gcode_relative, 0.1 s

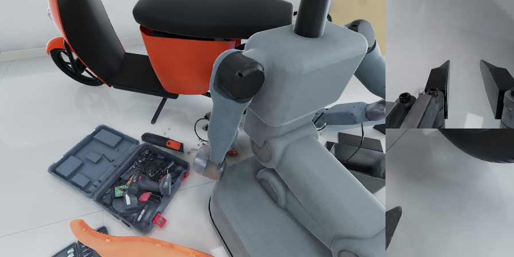R 290 -335 98, 76 22 -60, 28 -96 0, 101. L 424 39 69, 68 6 -73, 9 -100 0, 28. Camera -390 541 1033, 62 -32 -71, -46 -89 0

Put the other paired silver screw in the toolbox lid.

T2 G91 G1 X-1.4 Y-9.7 Z-5.6 A0.0 B0.0 C0.0 S27.7
